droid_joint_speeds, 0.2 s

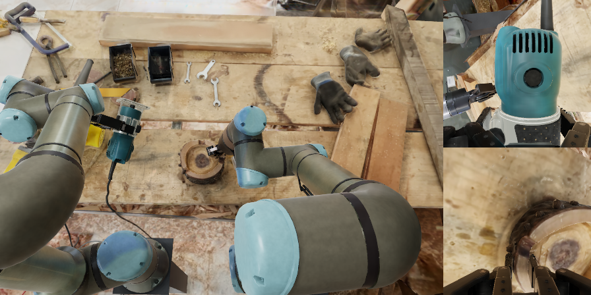R joints 96 -93 144 -153 -77 -12, 352 6 52, 17 26 -95, -37 91 18, 21. L joints 109 -90 121 -99 -139 56, 360 283 183, 0 -79 -62, 43 56 -71, 81. Camera -109 -5 991, 46 1 -89, 2 -100 0

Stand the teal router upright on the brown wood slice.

[0.00, 0.00, 0.00, 0.00, 0.00, 0.00, 1.00, -0.02, 0.03, -0.02, 0.07, -0.01, -0.02, 0.54]
